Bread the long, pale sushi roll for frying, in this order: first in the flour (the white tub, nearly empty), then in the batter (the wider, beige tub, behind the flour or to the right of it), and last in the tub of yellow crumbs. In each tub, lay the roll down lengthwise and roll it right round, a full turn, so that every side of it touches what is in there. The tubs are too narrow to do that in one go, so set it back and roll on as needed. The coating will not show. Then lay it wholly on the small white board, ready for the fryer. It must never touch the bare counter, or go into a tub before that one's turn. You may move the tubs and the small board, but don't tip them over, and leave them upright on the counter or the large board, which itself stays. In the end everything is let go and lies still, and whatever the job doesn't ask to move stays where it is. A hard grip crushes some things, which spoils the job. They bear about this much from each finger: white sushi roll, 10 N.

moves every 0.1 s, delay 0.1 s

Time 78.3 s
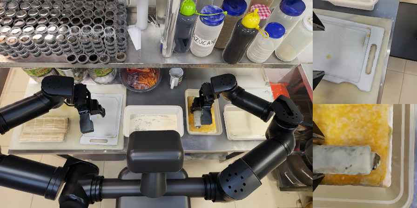C566 R560758351500600500400500502051e613673299 L428729333500600500402500482066e374646278

R500501500500500500494
R500499500500500500494
R504492500500500500494
R507485500500500499494
R521487501500501500494
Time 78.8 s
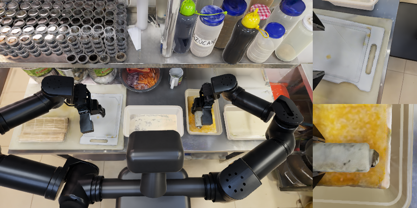C566 R561757350500600499400500502043e613674299 L428729333500600500402500482066e374646278

R532491502501500500495
R529501503
R515508503
R505512500500501501516
R503512499499501500516
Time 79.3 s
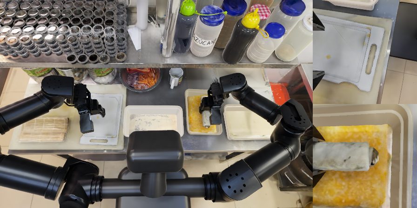C566 R570757351500600500400500501042e616672295 L428729333500600500402500482066e374646278

R497508499499501499511
R489504500e497508503
R487498499e497506502
R486494498
R487490500
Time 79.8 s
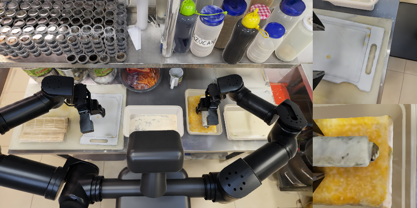C566 R567759351501600499400501503055e615675296 L428729333500600500402500482066e374646278

R486488501
R486488502
R486489501
R487491501
R487492501
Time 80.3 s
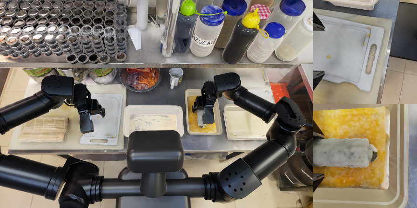C566 R561754351501600499400501503055e614674298 L428729333500600500402500482066e374646278

R489494501
R490495501
R499504501
R507513501
R509516499500500500495
